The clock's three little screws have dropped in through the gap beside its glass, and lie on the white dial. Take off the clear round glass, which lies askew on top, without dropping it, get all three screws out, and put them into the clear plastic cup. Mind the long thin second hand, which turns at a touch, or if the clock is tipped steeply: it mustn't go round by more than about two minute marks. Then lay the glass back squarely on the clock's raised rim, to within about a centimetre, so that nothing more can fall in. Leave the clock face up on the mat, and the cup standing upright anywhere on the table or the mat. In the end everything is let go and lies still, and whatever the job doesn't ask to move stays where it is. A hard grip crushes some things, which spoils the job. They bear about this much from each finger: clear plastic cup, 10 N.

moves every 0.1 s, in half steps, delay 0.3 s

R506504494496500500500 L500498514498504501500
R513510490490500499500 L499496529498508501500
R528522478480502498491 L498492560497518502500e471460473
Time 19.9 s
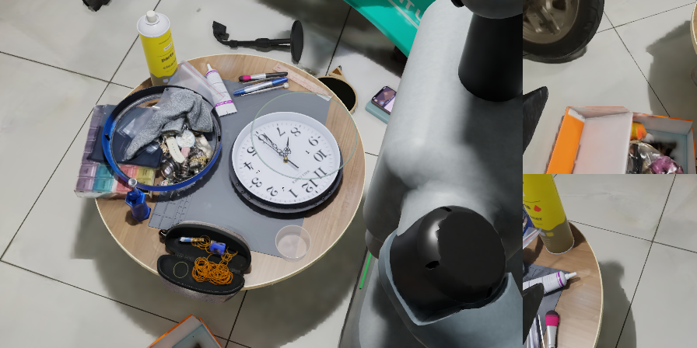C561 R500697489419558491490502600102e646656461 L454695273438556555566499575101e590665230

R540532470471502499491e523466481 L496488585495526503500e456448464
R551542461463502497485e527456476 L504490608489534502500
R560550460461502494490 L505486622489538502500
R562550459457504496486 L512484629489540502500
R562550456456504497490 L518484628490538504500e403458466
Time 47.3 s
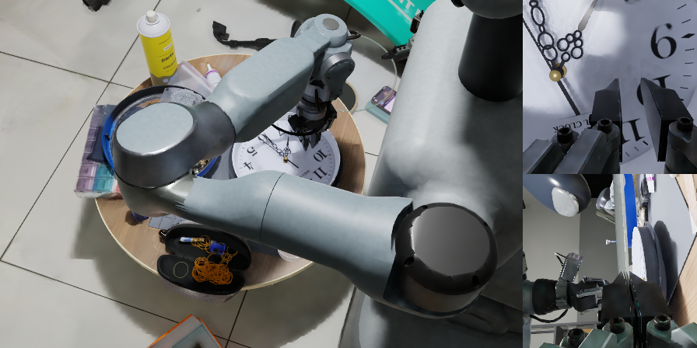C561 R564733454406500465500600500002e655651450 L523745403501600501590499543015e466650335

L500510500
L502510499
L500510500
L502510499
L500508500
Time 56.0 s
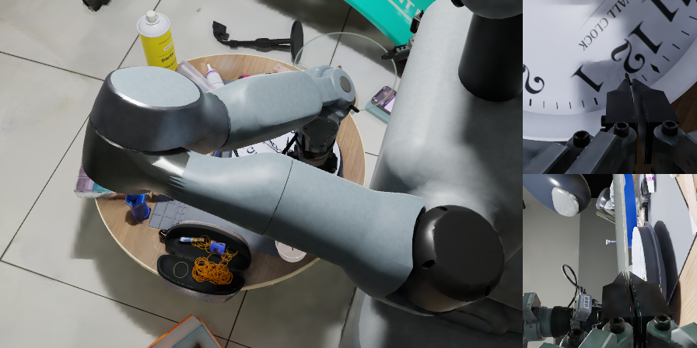C561 R564733454406500465500600500002e655651450 L522746379501600500600499492003e467620327

L467494398499536503500
L471508400497524502500
L480516416497512499500e513464461
L491516444496506498500e521458496
L487510461
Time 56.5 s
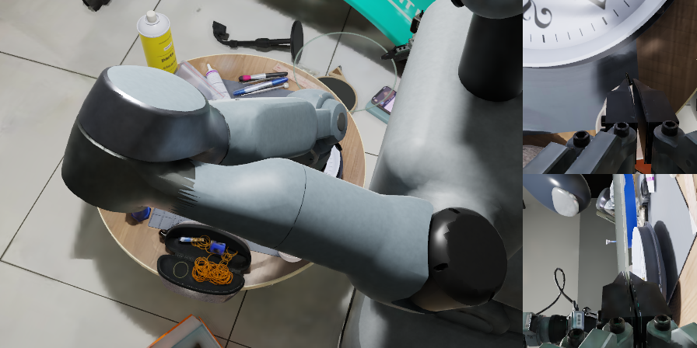C561 R564733454406500465500600500002e655651450 L516741363500600501594500467003e469605315

L493506485
L500502493e508488505
Le507488507
hold
hold
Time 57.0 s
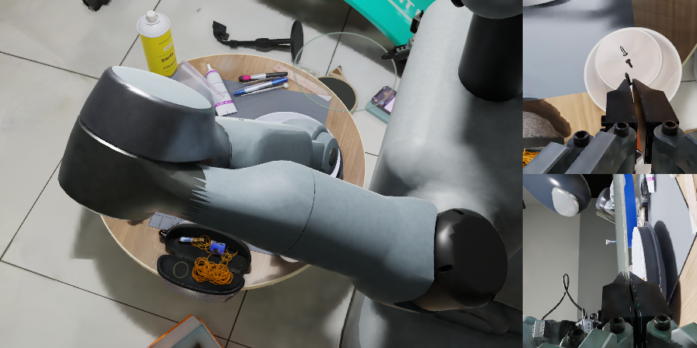C561 R564733454406500465500600500002e655651450 L514744353501600500593499463003e471600311

hold
L500508500
L500516500
L500530500e499510536
L500542500e495522541
L496536498501500502514
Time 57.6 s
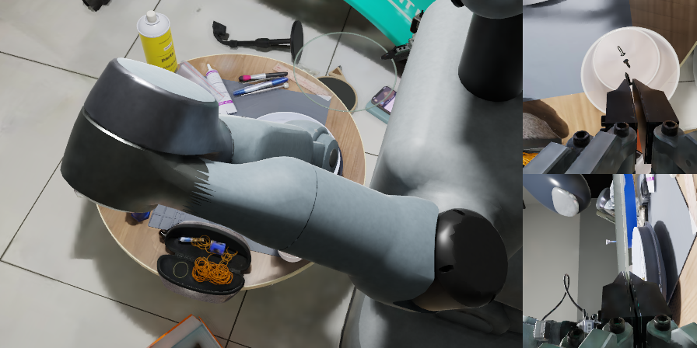C561 R564733454406500465500600500002e655651450 L514745353501600499593499463003e472600313

L500528500500498500512
L500514500500500500509
L497506502
hold
hold
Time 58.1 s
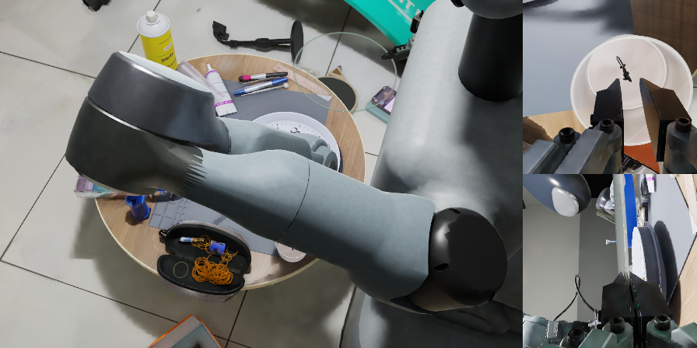C561 R564733454406500465500600500002e655651450 L515752352501600500593499463014e470605319

hold
R494502490 L499486503
R486502481500496500498 L499472503
R470502460501490502498 L500446507
R457504446501486502498 L500428512503502498500
R444502429498482501498 L499422540513508494517
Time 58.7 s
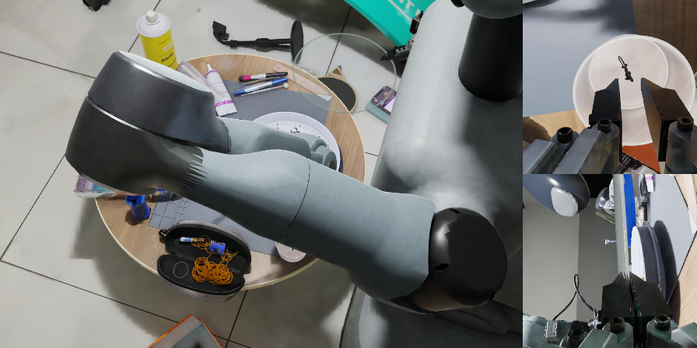C561 R563733453406500465500600500002e655651450 L514751352501600500593499463015e471603318

R437502417500480500498 L499426562519512493517e546430457
R433502412499480503498 L498430577522512491528e547436469
R434500414499480503498 L491432584522514491519
R438504423499484503498 L493432587522514491528
R443504427499486503498 L494432589524514490520
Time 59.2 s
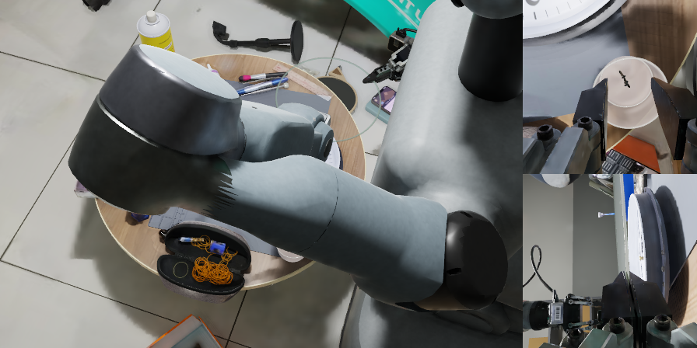C561 R551735437412501452500600501002e652654453 L516735361508599508590496457032e478590307

R455512439498490501498 L498430588523514488529e516484476
R459512450 L496430588523514488520e511488484
R471514464 L493432587524514490528
R480512472e490520504 L493434584524512490519
R489510486e489510509 L496450566518510491518
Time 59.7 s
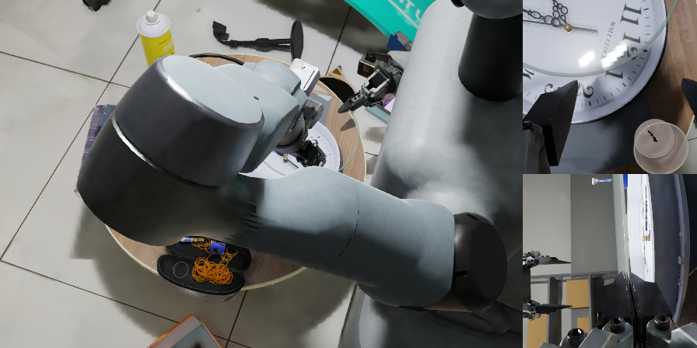C561 R538738420418500443500600500002e649662456 L517718381522594525583496445072e482585299

R496508493 L496464547513506494510
R498506501 L498482523505502497505
R501504502 L500494507e492510495
Le492510495
hold
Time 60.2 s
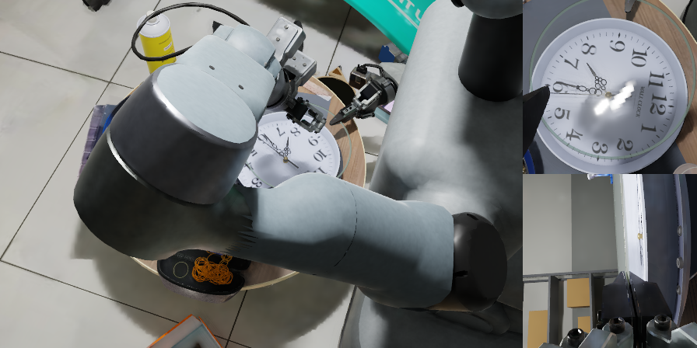C561 R534740415418499442499600500002e647667456 L516705397531588537578499437100e482586297

hold
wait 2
R502506499
R502510499
R500510500
R500510500
